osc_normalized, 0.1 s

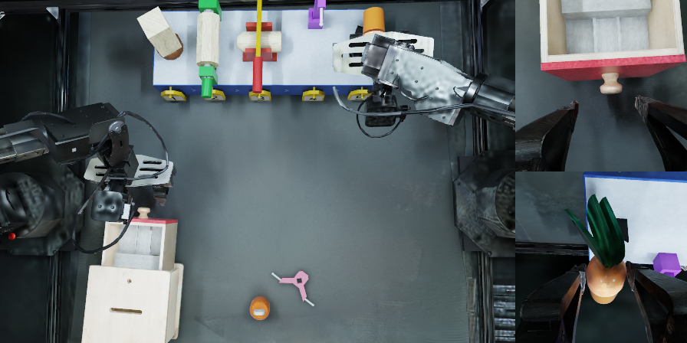R 279 -199 136, 45 -7 -89, 0 100 -8, 38. L 7 227 66, -56 2 -83, 6 100 -2, 57. Camera -5 -37 868, 8 6 -99, 0 -100 -6

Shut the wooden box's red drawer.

[0.001, 0.000, 0.003, 0.000, 0.000, 0.000, 0.10, -0.005, 0.000, -0.006, 0.000, 0.000, 0.000, -0.88]
